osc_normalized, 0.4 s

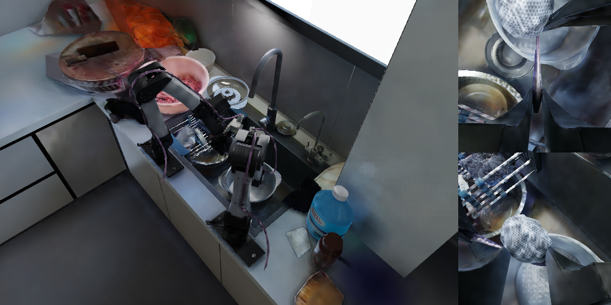R 269 17 219, 51 76 -40, 78 -61 -17, 44. L 211 96 207, 17 -65 -75, -80 -53 28, 12. Camera -351 -604 1328, 40 47 -78, 76 -65 0

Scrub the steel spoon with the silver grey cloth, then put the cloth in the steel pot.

[0.012, -0.101, 0.164, -0.043, 0.006, -0.025, 0.13, -0.020, 0.038, 0.029, 0.024, -0.025, 0.076, 1.00]
